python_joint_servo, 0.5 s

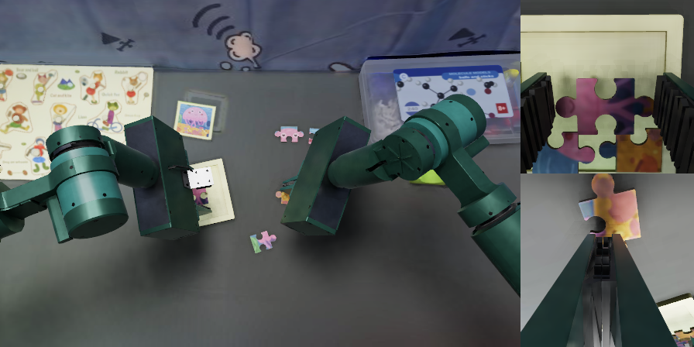R joints -72 93 71 -73 15 74 144, 397 -56 35, 13 32 -94, -93 37 0, 2. L joints -109 -88 144 -81 -19 74 10, 386 93 36, 7 -27 -96, -97 -22 -1, 50. Camera 221 -8 714, 28 0 -96, 0 -100 0
right.servo_j([-1.251, 1.628, 1.244, -1.271, 0.268, 1.291, 2.519])
right.gripper.move(0.002)
left.servo_j([-1.908, -1.543, 2.505, -1.406, -0.327, 1.298, 0.177])
left.gripper.move(0.050)

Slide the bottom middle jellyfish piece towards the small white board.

right.servo_j([-1.252, 1.628, 1.244, -1.266, 0.268, 1.285, 2.519])
left.servo_j([-1.871, -1.533, 2.473, -1.416, -0.312, 1.279, 0.208])
left.gripper.move(0.045)
